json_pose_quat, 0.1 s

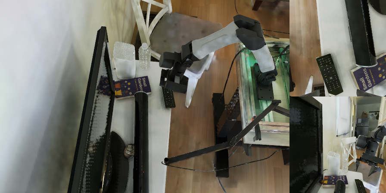R 442 31 158, 24 27 -93, 97 -11 21, 74. Camera 507 704 1321, 4 -46 -89, -100 -7 -1
{"arm": {"position": [0.442, 0.031, 0.158], "rotation": [0.020, -0.723, -0.666, -0.183], "gripper": 0.074}}

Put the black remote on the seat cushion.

{"arm": {"position": [0.440, 0.038, 0.112], "rotation": [0.045, -0.655, -0.746, -0.109]}}
